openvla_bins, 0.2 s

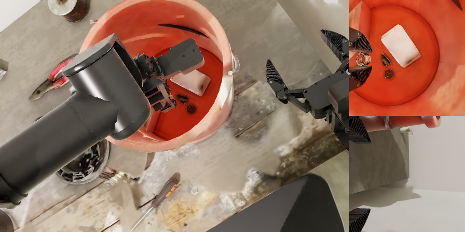R 233 -143 690, -35 -81 47, 86 -48 -18, 105. L -17 -46 808, 27 8 96, 41 89 -19, 23. Camera 855, -26 -11 -96

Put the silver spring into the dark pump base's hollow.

128 128 128 128 128 128 255 129 129 129 127 128 128 0
